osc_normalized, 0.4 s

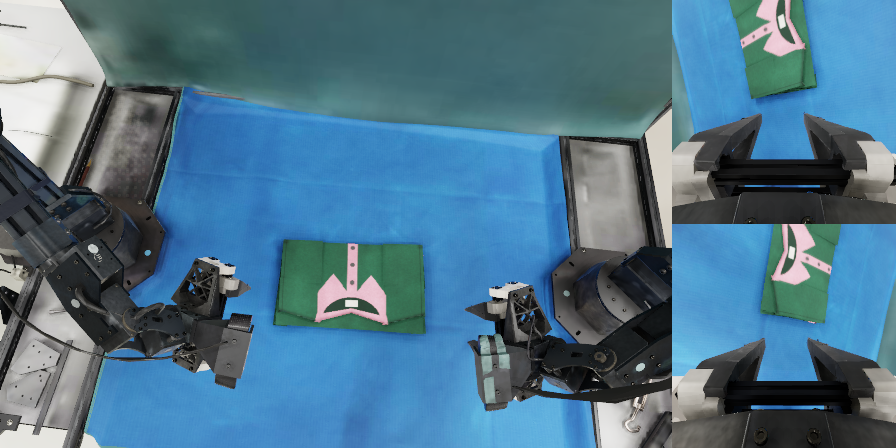R -102 -185 166, 33 48 -81, 85 22 48, 47. L -109 170 164, 38 -43 -82, -87 15 -48, 47. Camera -258 20 852, 40 3 -92, 11 -99 2

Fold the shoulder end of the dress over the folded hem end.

done
